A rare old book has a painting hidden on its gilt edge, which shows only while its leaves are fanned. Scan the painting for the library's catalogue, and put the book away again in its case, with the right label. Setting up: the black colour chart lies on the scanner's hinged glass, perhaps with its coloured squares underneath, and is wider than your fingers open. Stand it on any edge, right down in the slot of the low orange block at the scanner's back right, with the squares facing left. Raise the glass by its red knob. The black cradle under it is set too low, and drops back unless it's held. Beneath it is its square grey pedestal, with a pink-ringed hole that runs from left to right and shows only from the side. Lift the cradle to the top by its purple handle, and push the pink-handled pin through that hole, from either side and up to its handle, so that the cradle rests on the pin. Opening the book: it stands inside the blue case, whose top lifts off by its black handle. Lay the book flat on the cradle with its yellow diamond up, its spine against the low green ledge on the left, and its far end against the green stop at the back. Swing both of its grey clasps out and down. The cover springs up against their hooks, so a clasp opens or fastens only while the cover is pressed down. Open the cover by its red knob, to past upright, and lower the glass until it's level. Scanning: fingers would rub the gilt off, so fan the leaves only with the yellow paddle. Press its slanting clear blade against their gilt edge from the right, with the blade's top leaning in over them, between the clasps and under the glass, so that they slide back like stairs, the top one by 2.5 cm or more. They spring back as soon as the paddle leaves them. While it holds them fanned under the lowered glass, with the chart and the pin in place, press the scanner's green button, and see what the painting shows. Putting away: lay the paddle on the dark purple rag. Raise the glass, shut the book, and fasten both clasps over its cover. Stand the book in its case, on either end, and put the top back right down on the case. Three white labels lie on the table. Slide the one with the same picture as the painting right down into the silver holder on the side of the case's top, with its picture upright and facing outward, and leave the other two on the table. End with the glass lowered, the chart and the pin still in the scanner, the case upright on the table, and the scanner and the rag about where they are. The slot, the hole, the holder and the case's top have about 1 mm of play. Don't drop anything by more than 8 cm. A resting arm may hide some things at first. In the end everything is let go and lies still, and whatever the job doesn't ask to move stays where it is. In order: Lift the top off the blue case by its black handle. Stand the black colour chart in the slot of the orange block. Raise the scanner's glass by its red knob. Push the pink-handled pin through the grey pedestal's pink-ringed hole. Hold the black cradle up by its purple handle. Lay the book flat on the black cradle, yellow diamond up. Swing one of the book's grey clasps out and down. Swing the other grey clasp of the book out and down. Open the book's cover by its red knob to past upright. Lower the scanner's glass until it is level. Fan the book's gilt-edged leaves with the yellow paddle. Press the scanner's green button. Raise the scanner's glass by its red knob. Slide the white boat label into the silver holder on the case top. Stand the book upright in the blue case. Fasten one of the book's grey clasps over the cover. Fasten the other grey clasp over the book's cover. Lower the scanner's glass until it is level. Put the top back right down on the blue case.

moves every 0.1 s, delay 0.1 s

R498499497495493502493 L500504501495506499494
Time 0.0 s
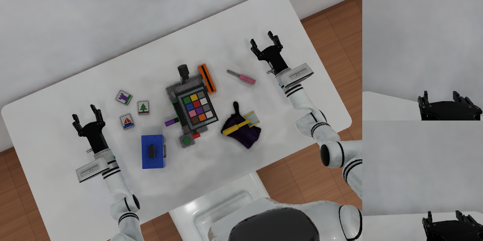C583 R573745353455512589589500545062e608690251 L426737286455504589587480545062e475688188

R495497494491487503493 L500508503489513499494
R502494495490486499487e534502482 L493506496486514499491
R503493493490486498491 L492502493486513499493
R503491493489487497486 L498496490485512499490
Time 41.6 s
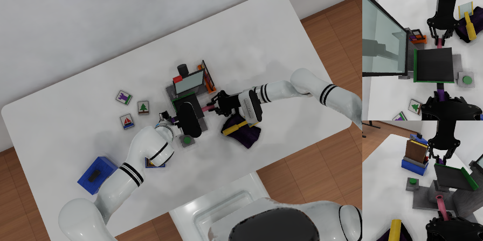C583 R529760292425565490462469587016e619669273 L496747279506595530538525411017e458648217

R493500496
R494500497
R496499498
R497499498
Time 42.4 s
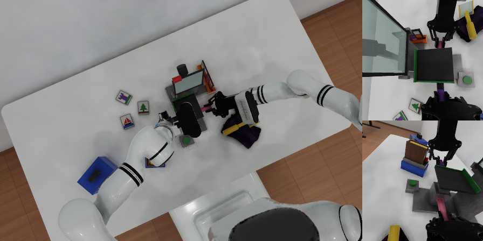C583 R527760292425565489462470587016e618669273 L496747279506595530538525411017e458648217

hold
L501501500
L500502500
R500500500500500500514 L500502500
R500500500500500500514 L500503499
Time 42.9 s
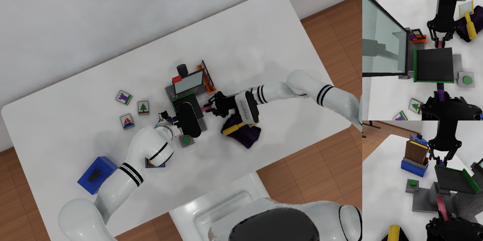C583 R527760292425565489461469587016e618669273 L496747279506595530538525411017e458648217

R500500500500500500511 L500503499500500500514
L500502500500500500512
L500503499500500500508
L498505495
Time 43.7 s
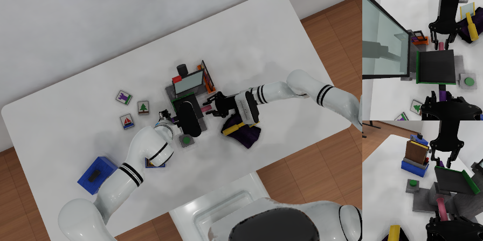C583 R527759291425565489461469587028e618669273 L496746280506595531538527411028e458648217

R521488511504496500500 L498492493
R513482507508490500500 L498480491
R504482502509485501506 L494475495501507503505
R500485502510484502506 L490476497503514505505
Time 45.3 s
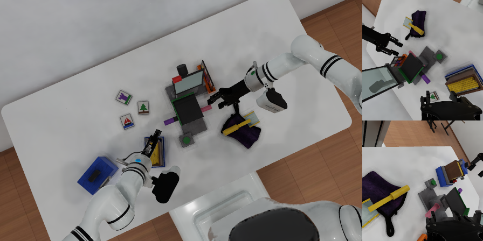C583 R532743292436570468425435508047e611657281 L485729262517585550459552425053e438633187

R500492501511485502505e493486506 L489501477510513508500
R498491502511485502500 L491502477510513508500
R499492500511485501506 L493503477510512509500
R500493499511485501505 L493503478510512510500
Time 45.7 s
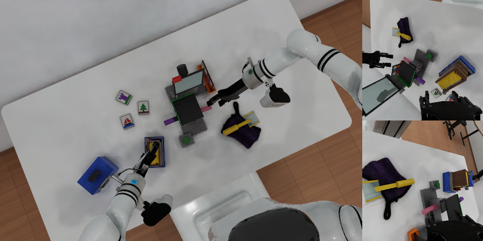C583 R532740292441573466428433480053e608653283 L481729254519578559438556445057e436635171

R500493500511485502506 L496505478509511511500
R500494500511485502500 L496506479509510512500
R500494500511484501505 L500507481508510512500
R500494500511484501500 L501507483508509513500
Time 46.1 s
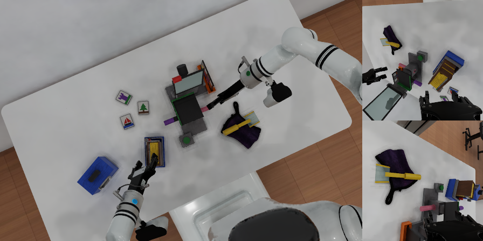C583 R532738291448578465439438451060e607649285 L479731245516572568419548468057e439642153

R500494500511485501500 L504506487508509514500
R500494500511485501500 L505508488507508514500
R500494501511484502500 L505508492506506515500
R500494501511484502500 L505508493505506516500
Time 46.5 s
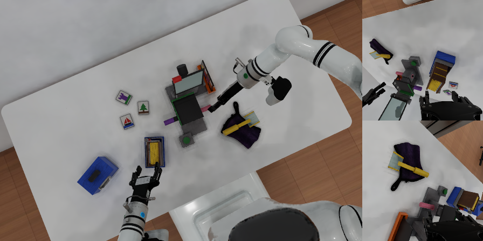C583 R532736291454582466452445432061e605645286 L480733242510567573407533483057e445650143

R500494501511485501500 L508507497504506517500
R499493501511484501500 L508507499504505518500
R499493501511484501500 L508508506504503515500
R499493501510484501500 L506512509502502512500
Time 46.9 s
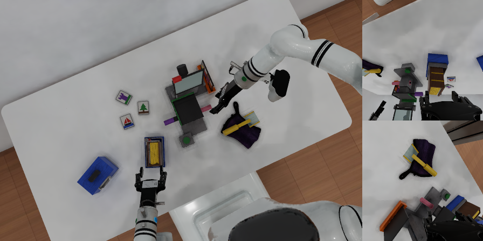C583 R532734291460586469472456415061e604642286 L483737240500564577401508493057e452660139

R499493502510484502500 L504507507501501506500
R499493502510484502500 L502500504
R498492502511485502500e497484501
R497491502511485502500e497483501 Le505502496
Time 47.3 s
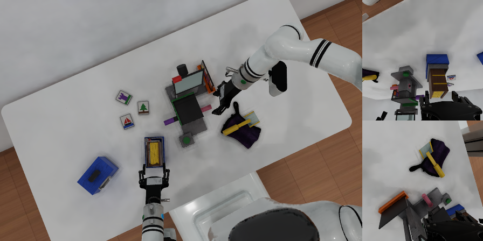C583 R532732291464589473494469405061e603638287 L484739242496563577400501494057e456666140

R497489503511484502500 Le505502495
R498491504511484502500 L502501499
R498492503510486502500
R498492503509487502500
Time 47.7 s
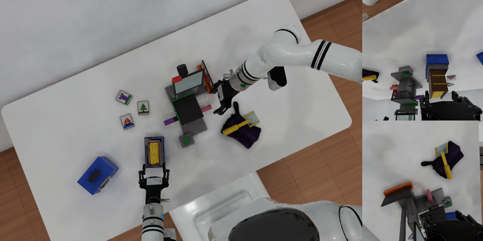C583 R531728291467592479517484403061e602632287 L484739242496563577400500494057e456666139

R499493503507490501500
R499493503507491501500
R498493502508489501500
R499493502507490501500
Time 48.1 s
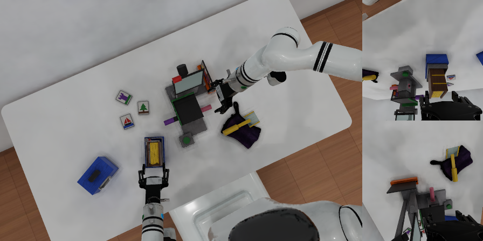C583 R530726292469594484533495406061e602629287 L484739242496563577400500494057e457666139

R499496502504495501500
R500498502
hold
hold
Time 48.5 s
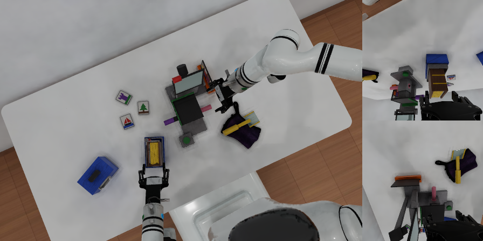C583 R530724292469594486540500408061e602628287 L484739242496563577400500494057e457667140

hold
L500506507
L501511515500500498500
L501512518
L501511517
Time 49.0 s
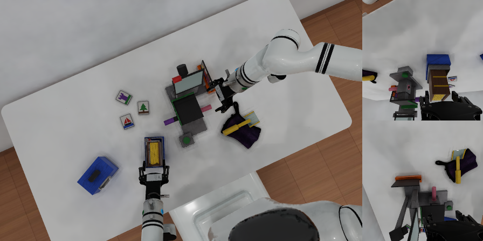C583 R530724293469594487540500408061e603628287 L484742246496563577400501494057e457669142

L500506510501500500466
L500501505501500500466
L500500501500500500478
L500501500500500500485
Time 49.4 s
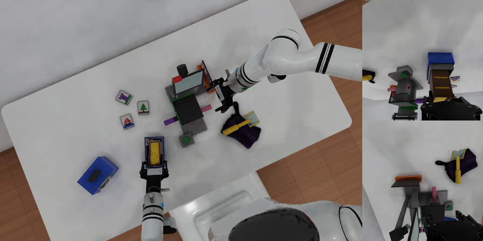C583 R530724293468594487539500408061e603628287 L484744249497563578400502494039e457671145

L500501500500500500485
L500501500500500500485
L500489500
L500477500
L499468498505500501490
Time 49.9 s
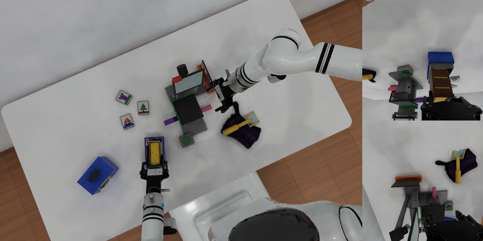C583 R530724293469594487539500408061e603628287 L484740249497563578400502494039e457670143

L499468494509500502490
L500472491511501504490
L501474491513503506490
L502485495510505512490
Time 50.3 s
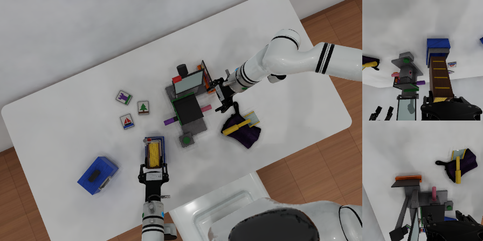C583 R530724293469594487539500408061e603628287 L484729248496551586400499495039e460667136

L504496499506507516490
L504496505507508516490
L503495506507508517490
L503496505507509517490
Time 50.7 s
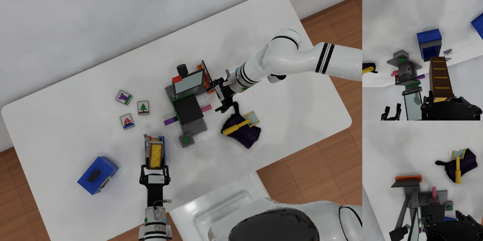C583 R530724293469594487539500408061e603628287 L485726248495541591403478505039e469668129

L504495505508509516490
L503495506508510518490
L503494507508510517490
L502494507509510517490
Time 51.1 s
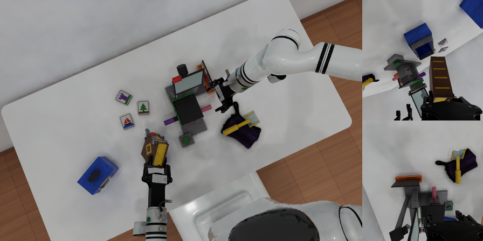C583 R530724293469594487539500408061e603628287 L488725249499531595412456514039e467669131

L503495507509510516490
L504495508509511516490
L506494508510511516490
L507495509510510516490e496508514
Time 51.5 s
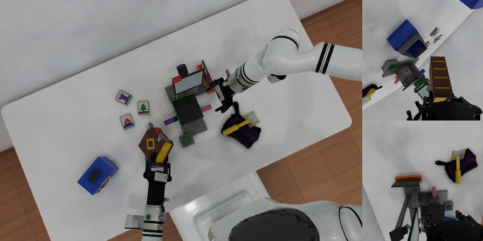C583 R530724293469594487539500408061e603628287 L489725251508521597427435520039e462671138

L509496510510510515490e500510514
L512496510511510515490
L513497511511510515490
L517497513511510514490
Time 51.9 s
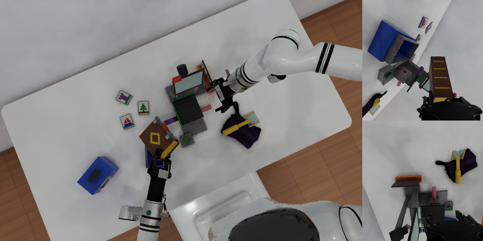C583 R530724293469594487539500408061e603628287 L493726255520511597449416520039e461675146

L518498514511510514490
L521499515511510514490
L523500516511510515490
L528502518510510515490
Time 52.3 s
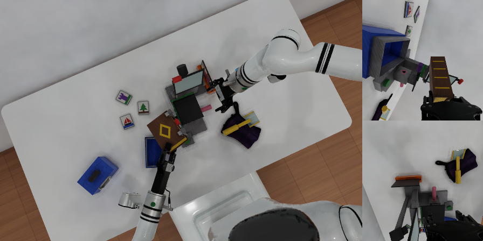C583 R530724293469594487539500408061e603628287 L499728259530505595468406514039e462680154

L530503520510510514490
L530503520509509512490e515515524
L527501518508507510490e515512519
L524502513505505507490
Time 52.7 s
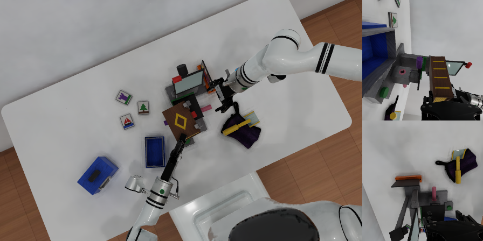C583 R530724293469594487539500408061e603628287 L510731267541501591490401506039e465685164

L518501511504504505490
L510502510503503504490
L506502509503502502490
L504501508503501501490
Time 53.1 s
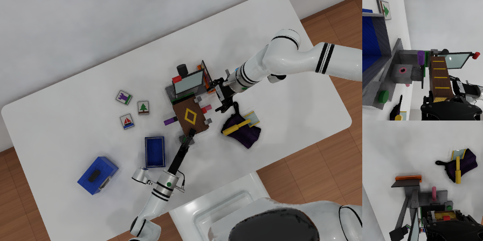C583 R530724293469594487539500408061e603628287 L515734271545502589498400503039e469688170

L505500506
L505499506502501500490
L504500506
L504500506502501501490
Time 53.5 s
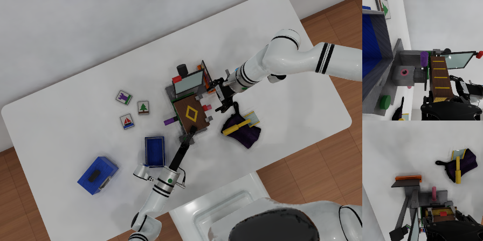C583 R530724293469594487539500408061e603628287 L516736273546501589499400502039e472689174

L504498505
L503496503
L502496501
L501496501
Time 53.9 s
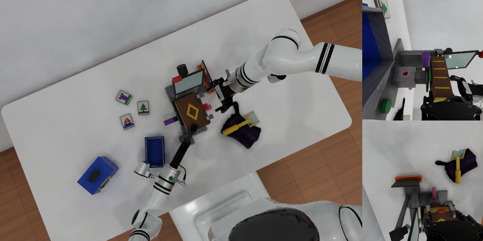C583 R530724293469594487539500408061e603628287 L516737274546501589501400501039e473690176

L501496501
L501497500
hold
hold
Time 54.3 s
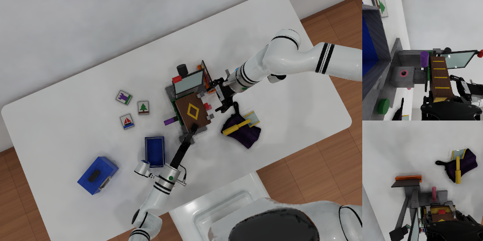C583 R530724293469594487539500408061e603628287 L517736275547500588500400500039e473690176

hold
hold
L497504500500501500490
L496506500
L499504501
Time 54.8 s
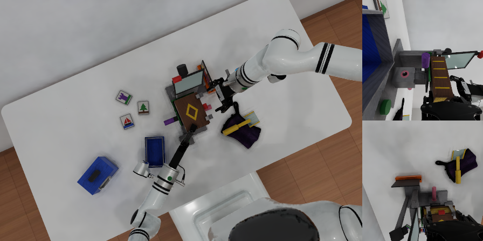C583 R530724293469594487539500408061e603628287 L515738274547500588500400500039e474690177

L501501501499501500490
L498504502
L497504501
L498501502
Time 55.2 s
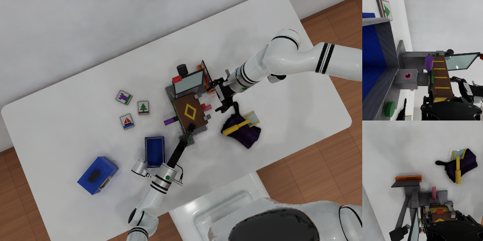C583 R530724293469594487539500408061e603628287 L515739275548501588501400501039e474690179

L497501503
L497501502
L498501501
L498501501
